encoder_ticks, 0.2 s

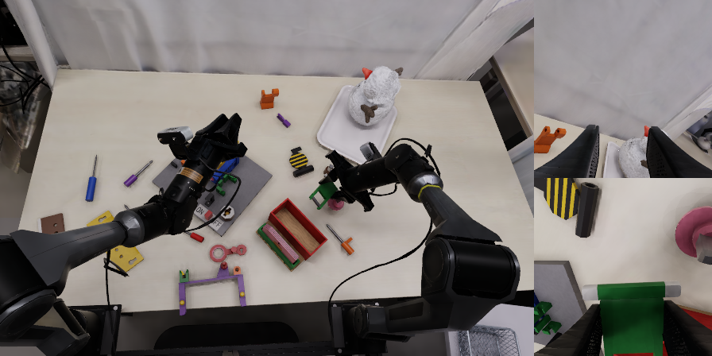R joints -6 96 -54 33 52 19, 310 -244 118, 14 41 -90, -68 -62 -39, 39. L joints -49 96 -46 -26 -50 -22, 379 10 287, 90 -44 1, -35 -70 62, 31. Camera -3 0 859, 41 -11 -91, -2 -99 11
1978,3139,1437,2418,2642,2262,39,1496,3140,1524,1755,1480,1795,31

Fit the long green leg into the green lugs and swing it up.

2004,3135,1421,2509,2652,2311,0,1406,3095,1520,1563,1488,1945,31
